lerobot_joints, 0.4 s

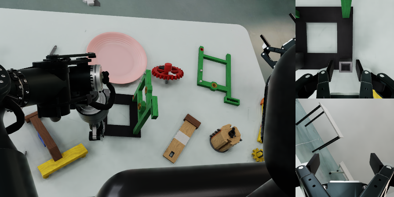R joints 25 -51 51 58 13 38 7, 515 -414 273, 94 33 1, 17 -51 84, 87. L joints -71 11 9 -70 -43 32 36, 331 57 25, -2 -27 -96, -99 11 -1, 48. Camera 3 203 857, 42 -30 -85, -15 -95 27
{"right_j1.pos": 24.5, "right_j2.pos": -50.7, "right_j3.pos": 50.5, "right_j4.pos": 58.3, "right_j5.pos": 12.6, "right_j6.pos": 38.5, "right_j7.pos": 7.0, "right_grip.pos": 100, "left_j1.pos": -70.9, "left_j2.pos": 11.5, "left_j3.pos": 9.4, "left_j4.pos": -69.7, "left_j5.pos": -43.5, "left_j6.pos": 31.8, "left_j7.pos": 35.9, "left_grip.pos": 55}

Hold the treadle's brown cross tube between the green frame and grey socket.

{"right_j1.pos": 24.5, "right_j2.pos": -50.7, "right_j3.pos": 50.5, "right_j4.pos": 58.3, "right_j5.pos": 12.6, "right_j6.pos": 38.5, "right_j7.pos": 7.0, "right_grip.pos": 100, "left_j1.pos": -73.4, "left_j2.pos": 10.2, "left_j3.pos": 14.9, "left_j4.pos": -69.0, "left_j5.pos": -49.1, "left_j6.pos": 29.0, "left_j7.pos": 33.0, "left_grip.pos": 54}
